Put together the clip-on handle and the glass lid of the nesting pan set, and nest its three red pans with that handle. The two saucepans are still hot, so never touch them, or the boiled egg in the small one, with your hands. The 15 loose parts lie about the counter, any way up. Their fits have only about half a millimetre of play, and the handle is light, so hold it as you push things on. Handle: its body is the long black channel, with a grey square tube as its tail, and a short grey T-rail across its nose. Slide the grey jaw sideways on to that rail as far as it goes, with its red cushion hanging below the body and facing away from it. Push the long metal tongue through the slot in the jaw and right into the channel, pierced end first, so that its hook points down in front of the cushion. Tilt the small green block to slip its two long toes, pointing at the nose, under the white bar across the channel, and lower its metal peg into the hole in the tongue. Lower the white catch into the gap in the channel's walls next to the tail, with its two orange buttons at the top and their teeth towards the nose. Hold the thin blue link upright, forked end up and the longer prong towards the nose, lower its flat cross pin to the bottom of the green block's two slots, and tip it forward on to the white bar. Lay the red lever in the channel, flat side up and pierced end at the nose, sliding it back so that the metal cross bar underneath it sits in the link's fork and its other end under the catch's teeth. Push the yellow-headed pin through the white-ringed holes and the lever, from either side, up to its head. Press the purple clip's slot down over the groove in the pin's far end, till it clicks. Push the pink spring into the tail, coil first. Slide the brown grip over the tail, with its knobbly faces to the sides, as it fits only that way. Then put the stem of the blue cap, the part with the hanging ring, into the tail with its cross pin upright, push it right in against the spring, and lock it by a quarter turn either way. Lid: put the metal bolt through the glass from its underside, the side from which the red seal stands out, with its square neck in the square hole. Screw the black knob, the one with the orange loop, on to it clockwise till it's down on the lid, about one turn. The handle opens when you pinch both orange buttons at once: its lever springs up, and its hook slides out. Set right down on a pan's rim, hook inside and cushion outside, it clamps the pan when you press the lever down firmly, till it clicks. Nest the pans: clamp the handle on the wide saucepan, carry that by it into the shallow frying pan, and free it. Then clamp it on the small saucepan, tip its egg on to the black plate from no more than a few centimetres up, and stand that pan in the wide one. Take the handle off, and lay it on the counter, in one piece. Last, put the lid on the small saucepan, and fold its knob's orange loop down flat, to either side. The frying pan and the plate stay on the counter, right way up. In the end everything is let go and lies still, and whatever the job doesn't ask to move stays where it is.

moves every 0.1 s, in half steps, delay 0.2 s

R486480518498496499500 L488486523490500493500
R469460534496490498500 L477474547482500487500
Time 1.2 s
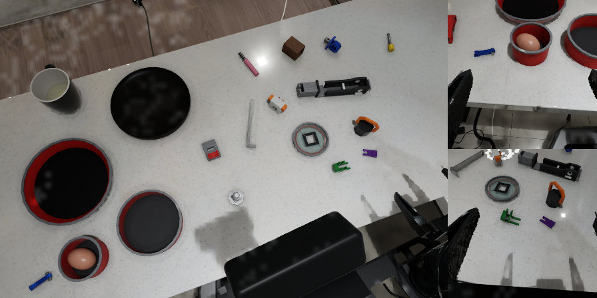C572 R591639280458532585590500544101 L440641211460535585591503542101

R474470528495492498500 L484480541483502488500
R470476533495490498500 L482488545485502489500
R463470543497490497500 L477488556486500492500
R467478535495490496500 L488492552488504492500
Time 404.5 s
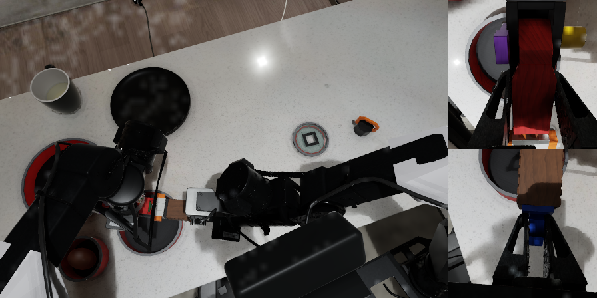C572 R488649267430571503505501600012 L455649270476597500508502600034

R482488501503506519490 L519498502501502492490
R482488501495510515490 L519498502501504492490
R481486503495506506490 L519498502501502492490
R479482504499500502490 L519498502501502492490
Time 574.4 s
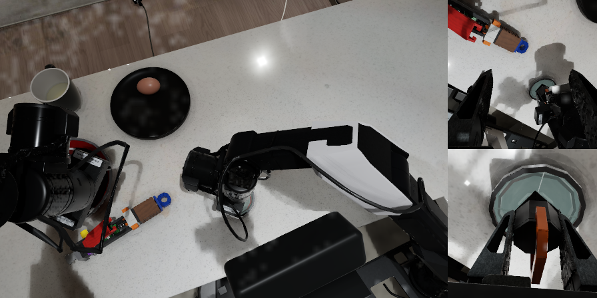C572 R507674279500600500552500585036 L450626274499597522537480591066

R501502503499606502490
R503502503499608502490
R503502503500608500490
R503502503498608499490
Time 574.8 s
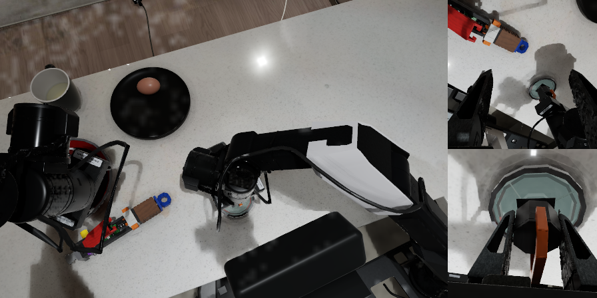C572 R507675278498600500597502523036 L450626274499597522537480591066

R504502502498606499490
R501502503500606500490
R503502503500606500490
R504502502497606501490
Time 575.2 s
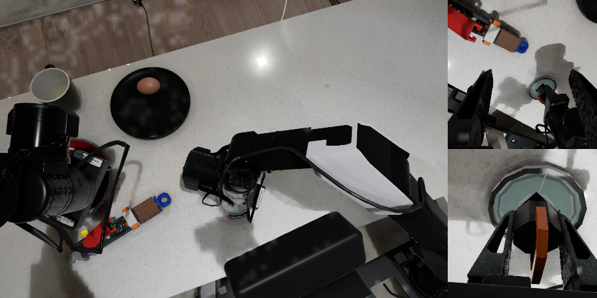C572 R507675278498600501584502446036 L450626274499597522537480591066

R504504502497606501490
R504504502498608499490
R504502502498562499490
R504502502501514498490
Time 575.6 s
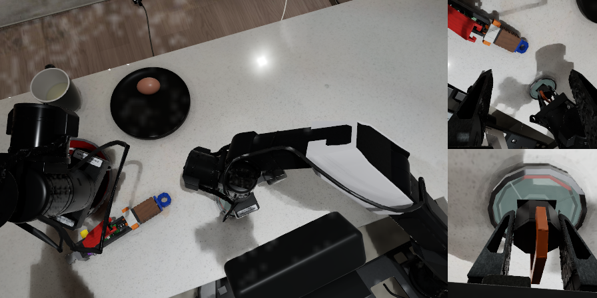C572 R507675279498600501520502402036 L450626274499597522537480591066

R504502502
R503502499
R500500500
hold
hold
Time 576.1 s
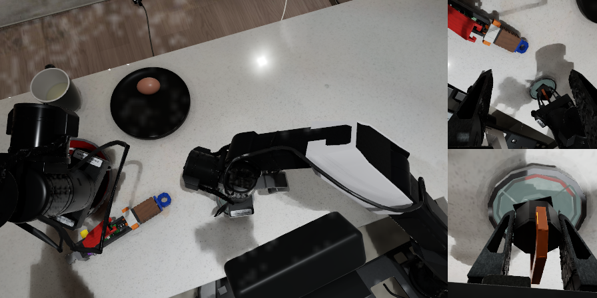C572 R507675278498600501513501401036 L450626274499597522537480591066

hold
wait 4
R498498499501500503529
R497496501501500503529
R498494499499500502525
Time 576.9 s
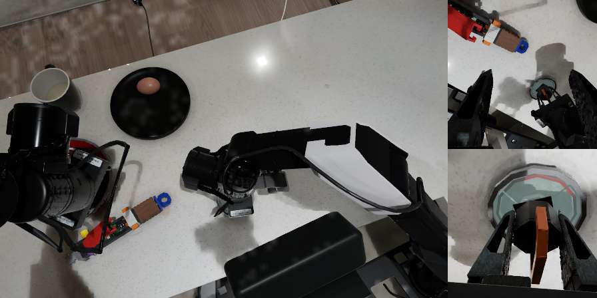C572 R507676278498600501513501401039 L450626274499597522537480591066

R497490501501500503507
R497490501
R497490501
R497490503
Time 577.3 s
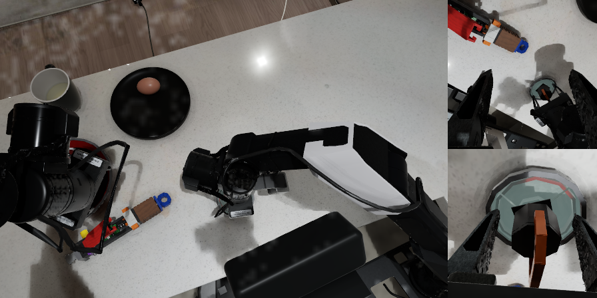C572 R507676278499600501513501401064 L450626274499597522537480591066

R497490503
R497492501
R499494502
hold
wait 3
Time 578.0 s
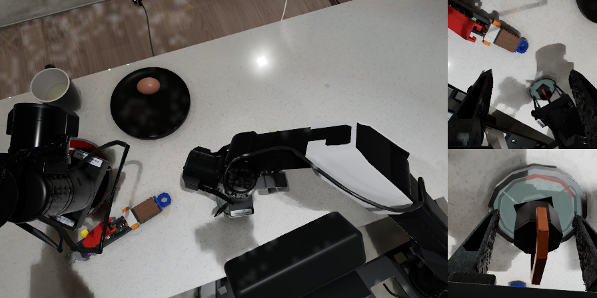C572 R507675279498600501513502401064 L450626274499597522537480591066

R500500500500456500500
R500500500501410498500
R500500500501396498500
R501502498501396498500
R501500498503396499500
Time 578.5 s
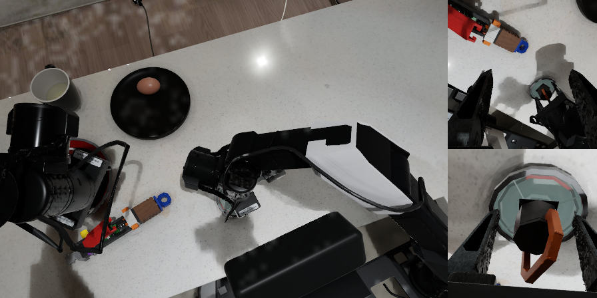C572 R507675279498600501561502421064 L450626274499597522537480591066

R501500498503396499500
R498500499501398498500
R500500500501398498500
R500502500501396498500
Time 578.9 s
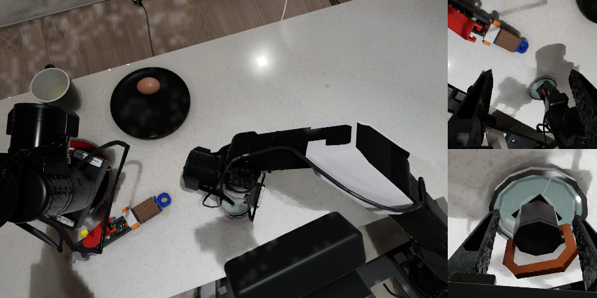C572 R507675279498600501599502487064 L450626274499597522537480591066

R500502500503396499500
R501500498503396499500
R501500498501396498500
R501502498501442498500
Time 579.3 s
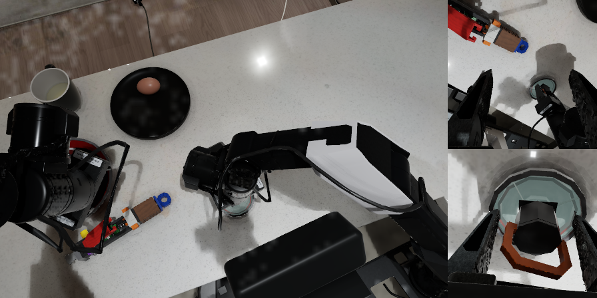C572 R507675279498600500573501569064 L450626274499597522537480591066

R500502500500486500500
hold
hold
R501500498498500499460
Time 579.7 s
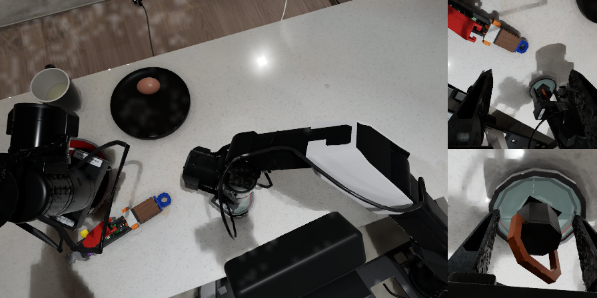C572 R507675279498600500561501579064 L450626274499597522537480591066

R501500498498500499460
R500500500500500500460
R500500500500500500465
R500500500500500500465
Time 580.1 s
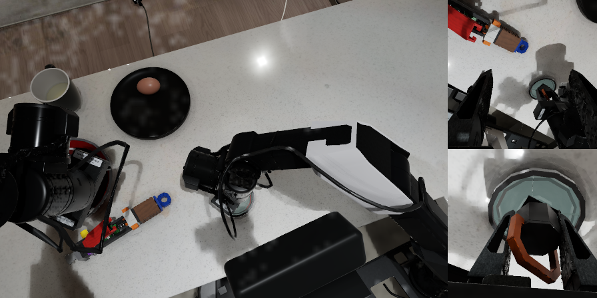C572 R507675279498600500561501579036 L450626274499597522537480591066

R500500500500500500465
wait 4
R500500500498546499490
R500504500497592501490
R500506500497606501490
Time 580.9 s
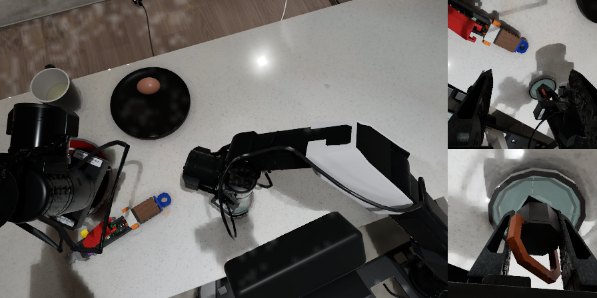C572 R507675279498600500571501571036 L450626274499597522537480591066

R500508500497606501490
R500510500497606501490
R500512500497604501490
R500510500498560499490
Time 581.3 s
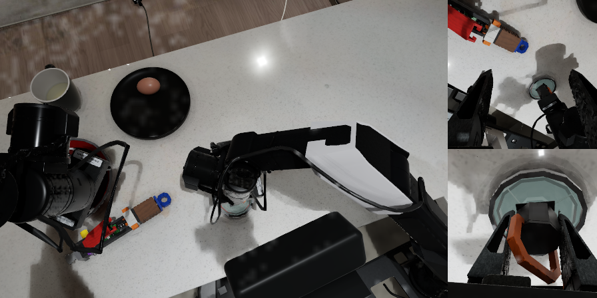C572 R507676279498600501600502499036 L450626274499597522537480591066

R500510500500516500490
R500512500
R500512500
R500500500
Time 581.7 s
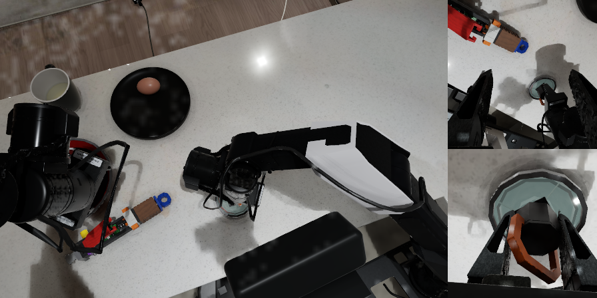C572 R507676279497600501596503473036 L450626274499597522537480591066

hold
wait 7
R500502500499544502490
R500502500497590501490
R500502500497604501490
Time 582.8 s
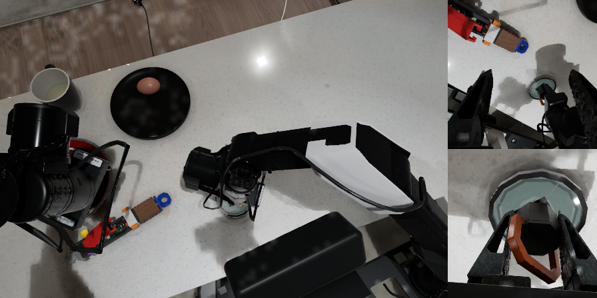C572 R507676279497600501592503460036 L450626274499597522537480591066

R498506499497604503490
R498506499499558502490
R497506501499512502490
R498506499
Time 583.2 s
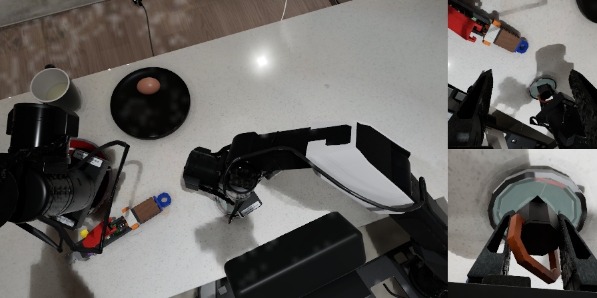C572 R507676279497600502549503413036 L450626274499597522537480591066

R498506499
R500500500
hold
hold
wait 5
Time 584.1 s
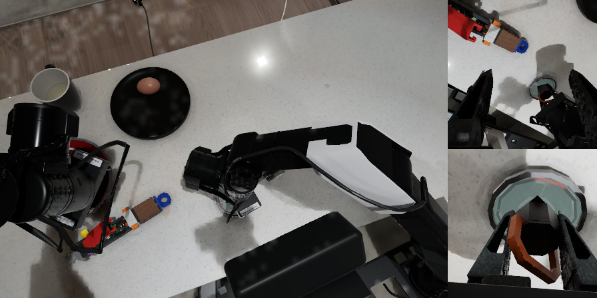C572 R507676279497600502549503413036 L450626274499597522537480591066

R500500500501500498525
R500502500501500498525
R500500500500500500521
R500496500500502500505
R499496502
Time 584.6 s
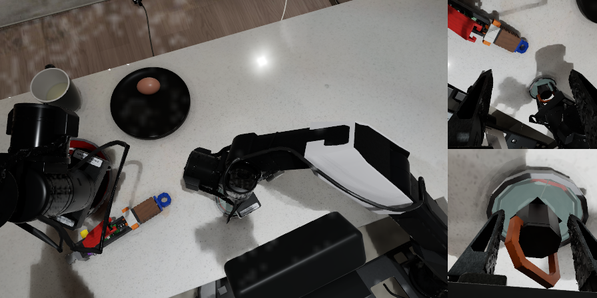C572 R507676279497600502549503413059 L450626274499597522537480591066

R499496502
hold
hold
hold
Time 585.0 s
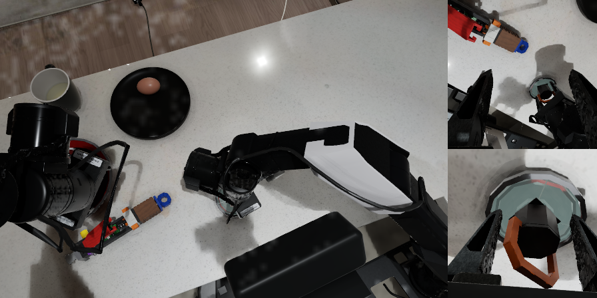C572 R507677278498600501549502413060 L450626274499597522537480591066

R498490499502500501500
R496482498
R497470497
R496458498
R497444497
R496438498
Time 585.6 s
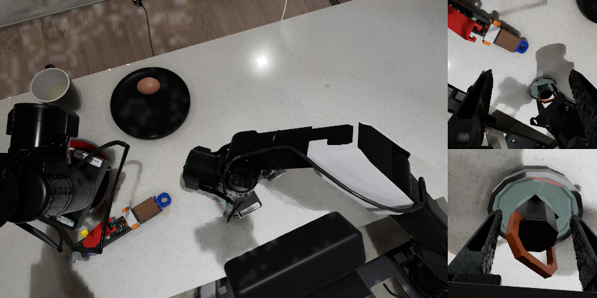C572 R508671278499600501549501413060 L450626274499597522537480591066

R496458498
R496480498
R499496497
hold
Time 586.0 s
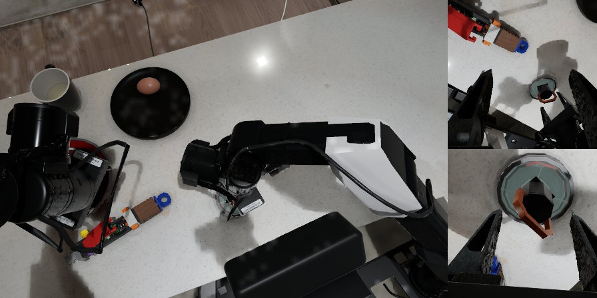C572 R507664279497600501548503413060 L450626274499597522537480591066

hold
hold
hold
hold
hold
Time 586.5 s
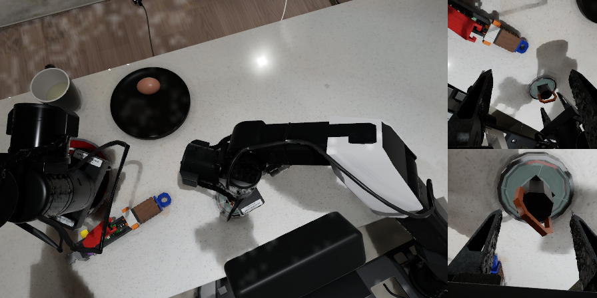C572 R507664278497600502549503413060 L450626274499597522537480591066

hold
R518478508 L516502498503512503490
R537456519 L531504499504526506490
R538452522500498500500 L535504496505526504494
R546456525 L536504499505524504500
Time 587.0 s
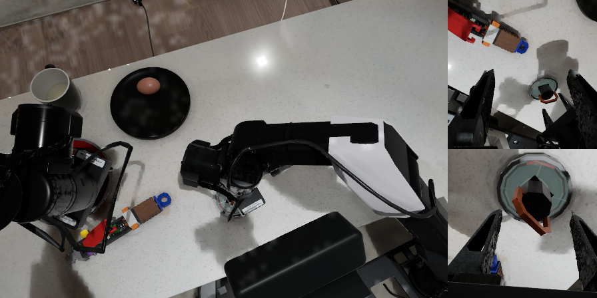C572 R510661279498600502549503413060 L452627274499597523545480587057

R559462524 L538508498506528507500
R554470522 L534508498505524504500
R555474518 L535510496505524504500
R565484516 L537510497506526507500
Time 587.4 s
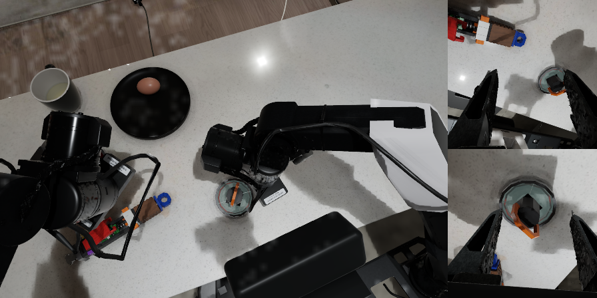C572 R519654283498600503550503413060 L459629274500596526559479578057

R562492513 L535510496505524504500
R563504511 L535514496505524504500
R565520507 L536516499506526507500
R562524504 L532514497504524506500
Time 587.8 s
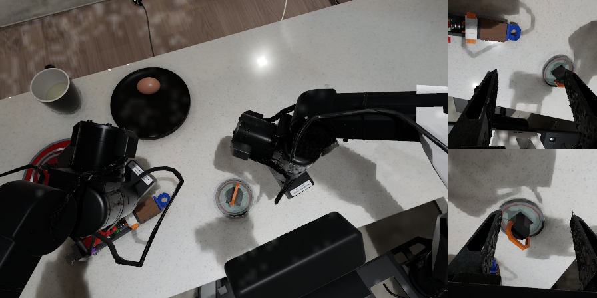C572 R531654285498600503550503414060 L466632274501595530574479564057

R534510502 L538520498506526505500
R510500502 L545524498507532508500
L553532493507536510500
L555534494507536510500
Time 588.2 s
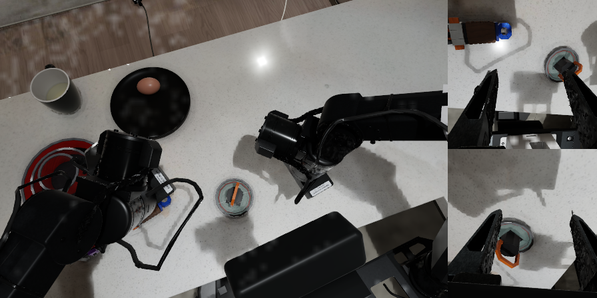C572 R537656285498600502550503413060 L472635274502594534584480550057

L553536493508536510500
L553536495508536510500
L553540493508536510500
L554542496508536510500
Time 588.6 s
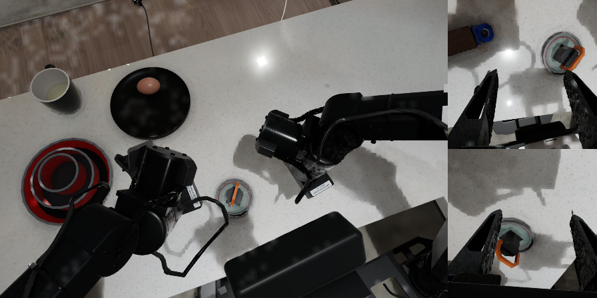C572 R537656285498600502550503413060 L482641274505592539595484526057

L553546493508536510500
L553548495508536510500
L553554493508534512500
L553554495508532512500
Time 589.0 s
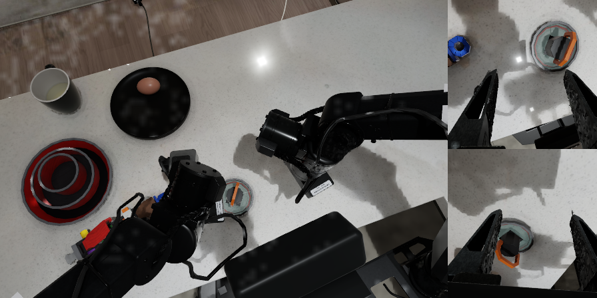C572 R537656286498600502550503413060 L493649274509589544599490500057

L536538494506522507500
L527532494504518506500
L526530496506518507500
L528532495506518507500
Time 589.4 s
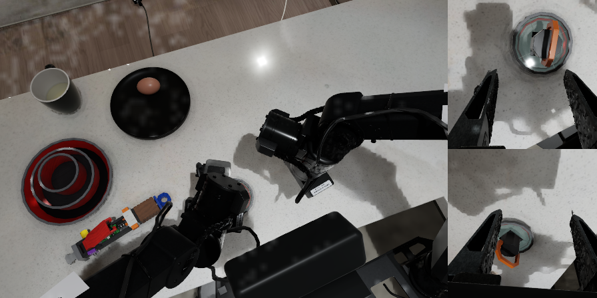C572 R537656286498600502550503413060 L500656274511588547598496483057

L525532494504514506500
L515518496501508503500
L506516501
L502516505
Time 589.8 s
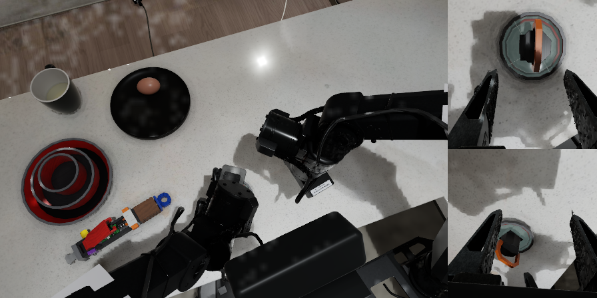C572 R537656286498600502550503413060 L504661273513587548596500474057

L501518507
L501518507
L501518507
L501516507
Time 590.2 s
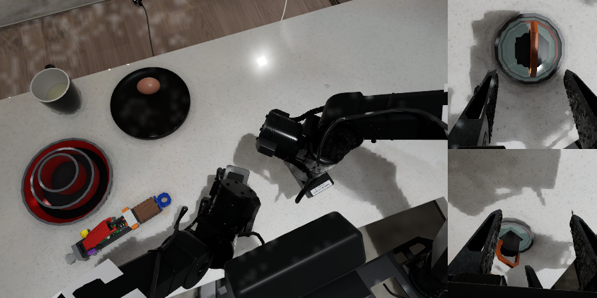C572 R537656286498600502550503413060 L505663274513587548596500473057

L499512506
L498508504
L499504502
hold
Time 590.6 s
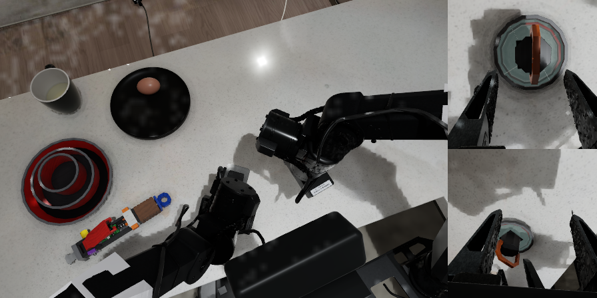C572 R537656286498600502550503413060 L505665275513587548596500473057

hold
L507516510
L513530519
L512536517
L509530515
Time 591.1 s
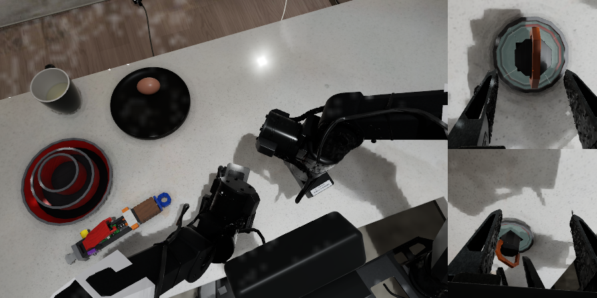C572 R537656286498600502550503413060 L507669277513587548596501473057

L504522515
L503518517
L502514510
L502506505
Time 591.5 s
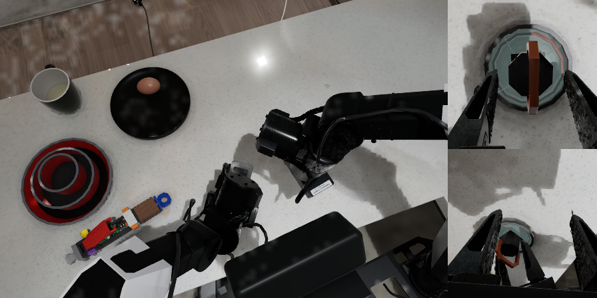C572 R537656286498600502550503413060 L507673279513587547596501473057

hold
hold
L500498500503502499460
L500498500503502499460
